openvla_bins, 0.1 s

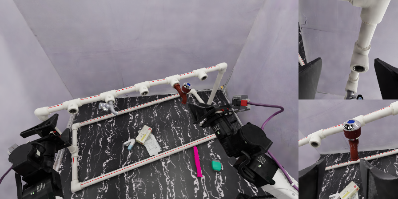R 178 19 553, -33 -81 49, 84 -1 54, 55. L -348 96 582, -33 -59 74, -16 -73 -66, 84. Camera 844, -3 -67 -74

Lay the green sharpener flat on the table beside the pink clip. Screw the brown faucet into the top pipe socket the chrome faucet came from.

128 128 128 128 128 128 153 128 127 127 128 127 128 236
